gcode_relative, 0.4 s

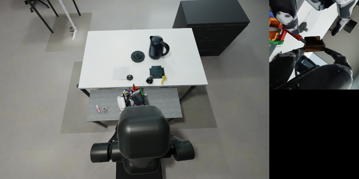R 428 45 170, 88 23 -42, 24 56 80, 38, tips -1 95 168, -4 155 182, -10 98 117, -31 99 119, -48 100 120. L 417 76 151, 78 -62 -8, 48 51 71, 65, tips -8 101 160, -6 185 166, 8 110 110, 33 113 109, 41 114 111. Camera 40 24 1092, 40 1 -92, -2 -100 -2

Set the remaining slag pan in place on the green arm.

T1 G91 G1 X0.0 Y0.0 Z0.0 A0.0 B0.0 C0.0 S0.0
T2 G91 G1 X-2.0 Y3.6 Z-0.9 A-0.1 B0.1 C0.2 S70.5
